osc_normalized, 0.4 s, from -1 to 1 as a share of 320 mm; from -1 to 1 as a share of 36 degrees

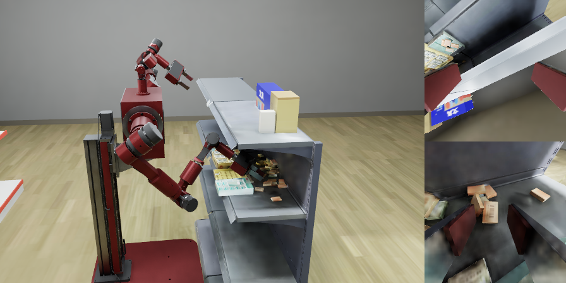R 542 -181 46, 77 -37 -52, -44 -90 0, 39. L 259 497 371, 77 1 -64, 30 88 37, 92. Camera 82 -1767 818, 13 93 -34, 99 -14 0

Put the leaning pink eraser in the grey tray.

[0.009, 0.000, -0.034, -0.003, 0.003, 0.040, 0.15, 0.000, 0.000, 0.000, 0.000, 0.000, 0.000, -0.99]
